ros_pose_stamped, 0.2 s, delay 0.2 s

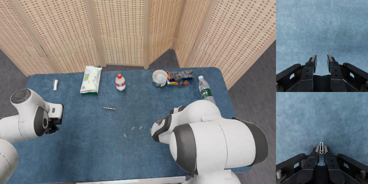R 338 -271 20, 0 0 -100, -23 -97 0, 9. L 343 357 186, 0 0 -100, -100 -6 0, 24. Camera 32 -46 1084, 49 -2 -87, -2 -100 1
right_pose: {position: {x: 0.3381, y: -0.2712, z: 0.0200}, orientation: {x: -0.994, y: 0.113, z: -0.001, w: 0.001}}
right_gripper: {position: 0.0088}
left_pose: {position: {x: 0.3430, y: 0.3566, z: 0.1863}, orientation: {x: -0.729, y: 0.685, z: -0.002, w: 0.001}}
left_gripper: {position: 0.0238}

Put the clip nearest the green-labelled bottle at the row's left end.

right_pose: {position: {x: 0.3403, y: -0.2683, z: 0.0378}, orientation: {x: -0.994, y: 0.111, z: 0.000, w: 0.000}}
right_gripper: {position: 0.0090}
left_pose: {position: {x: 0.3430, y: 0.3566, z: 0.1863}, orientation: {x: -0.729, y: 0.684, z: -0.002, w: 0.002}}
left_gripper: {position: 0.0236}
